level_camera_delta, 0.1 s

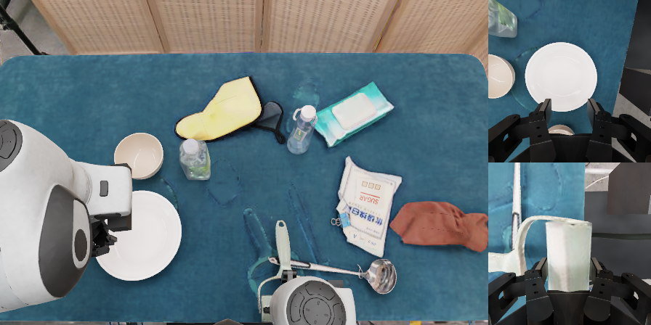R 83 780 -10, 0 100 0, 0 0 -100, 50. L -237 631 130, 0 100 0, 11 0 -99, 45. Camera 874, 0 93 36, 100 0 0

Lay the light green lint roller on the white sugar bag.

R501500500500500500460 L500500500500500500500
